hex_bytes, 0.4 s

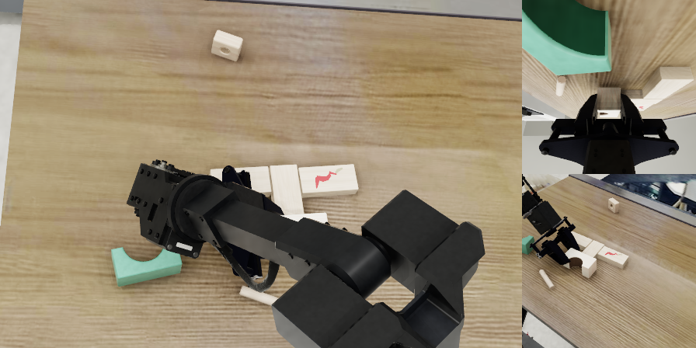R 115 710 258, 70 71 9, -12 0 99, 28. Camera 738, 14 90 40, 99 -15 0

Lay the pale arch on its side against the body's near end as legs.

807800800800800800B24
